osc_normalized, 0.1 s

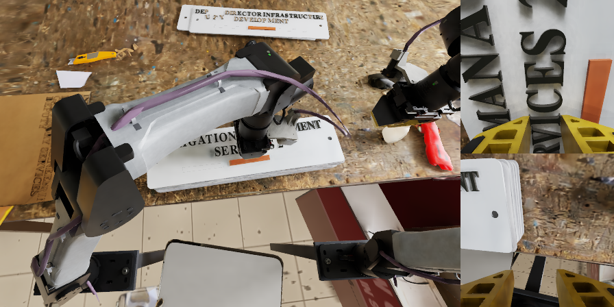R 271 -340 153, -3 19 -98, 9 -98 -19, 32. L 260 -57 73, -1 2 -100, -99 -11 0, 22. Camera 54 4 554, 36 -3 -93, -4 -100 2

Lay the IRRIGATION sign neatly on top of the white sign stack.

[0.000, 0.000, 0.000, 0.000, 0.000, 0.000, 0.31, 0.000, 0.000, 0.000, 0.000, 0.000, 0.000, 0.77]
